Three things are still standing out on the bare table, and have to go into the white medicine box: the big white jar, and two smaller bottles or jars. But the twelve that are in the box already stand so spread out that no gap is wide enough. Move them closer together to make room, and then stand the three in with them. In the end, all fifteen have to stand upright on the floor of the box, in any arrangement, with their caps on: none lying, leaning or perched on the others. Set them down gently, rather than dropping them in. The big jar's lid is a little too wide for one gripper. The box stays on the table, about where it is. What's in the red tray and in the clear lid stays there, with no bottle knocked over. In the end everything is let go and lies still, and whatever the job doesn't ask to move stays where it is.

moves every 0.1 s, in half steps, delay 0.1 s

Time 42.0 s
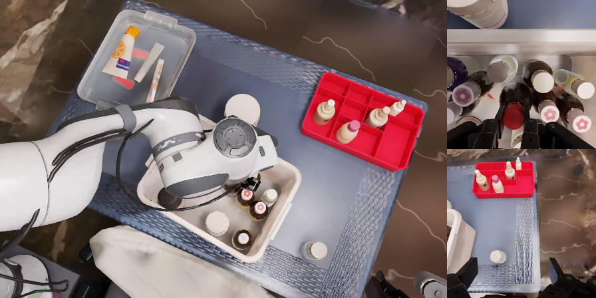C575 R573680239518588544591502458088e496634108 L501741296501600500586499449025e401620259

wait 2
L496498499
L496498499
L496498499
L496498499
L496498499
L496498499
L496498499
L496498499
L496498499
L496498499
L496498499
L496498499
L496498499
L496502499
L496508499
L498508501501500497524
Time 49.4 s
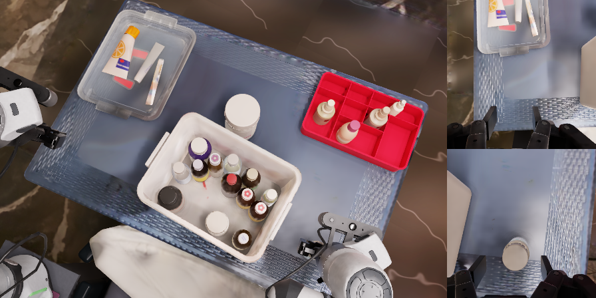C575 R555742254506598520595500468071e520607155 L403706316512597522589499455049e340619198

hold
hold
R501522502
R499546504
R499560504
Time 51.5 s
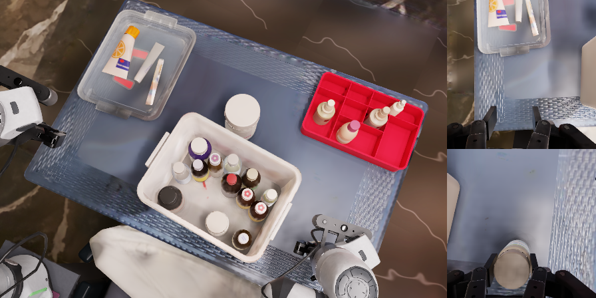C575 R555756255506598520595500468045e526607171 L403706317511597521589500455049e341618198

R499498496500500500460
R499488496
R499478496
R499456498
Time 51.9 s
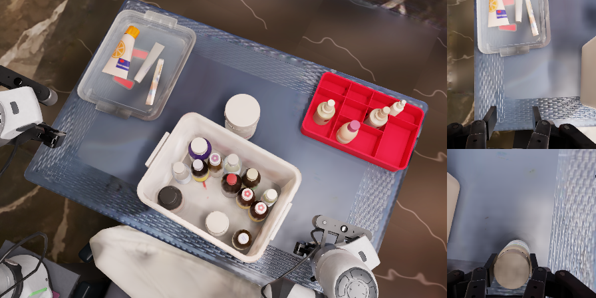C575 R554755254507598520595500468045e525607170 L403706317511597521589500455049e341618198

R500436500
R498400501
R498372501
R495344504499498498490
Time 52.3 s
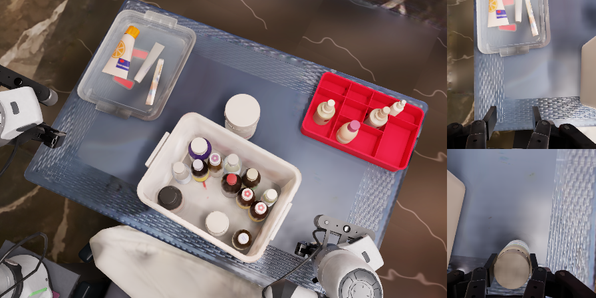C575 R554748254506598520595500468045e522607161 L403706317511597521589500455049e341618198

R493326504
R482322508
R474324510499498498490
R461332517
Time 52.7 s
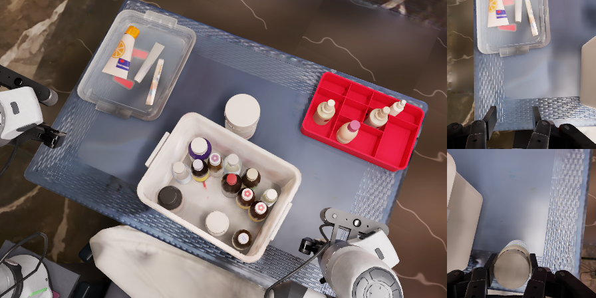C575 R552726255506598520595500469044e515610141 L404706317511597521589500455049e341618198

R452338522
R445366526
R442392529498500501490
R437426533
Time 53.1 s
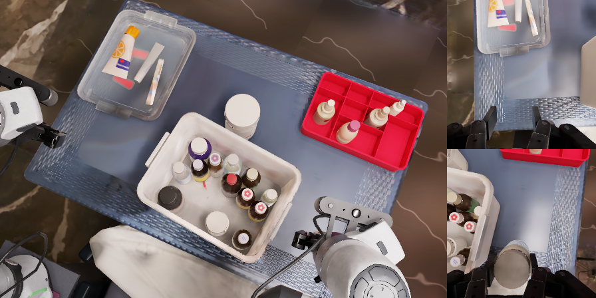C575 R544704258506597522596500471044e511614130 L404706317511597521589500455049e341618198

R432448537
R425468541494500500490
R422478546494500500490
R419488549492500501490
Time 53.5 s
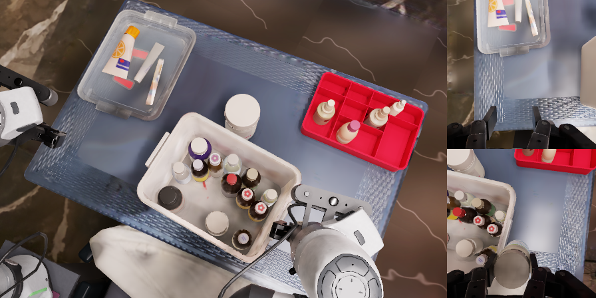C575 R533697263507597523596500472044e511615130 L404706317511597521589500455049e341618198

R420494551492500502490
R420500553492500502490
R421504555494500502490
R420510557
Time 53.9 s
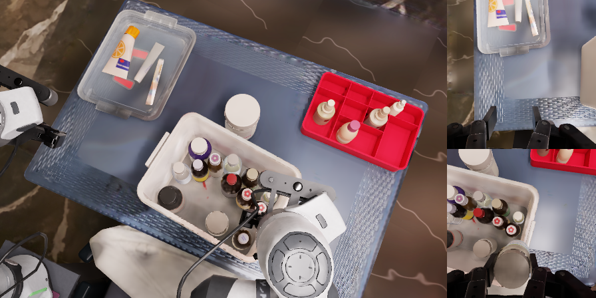C575 R520697268506597522596500473044e511612135 L404706317511597521589500455049e341618198

R419512562
R420516564
R420518564
R420520566
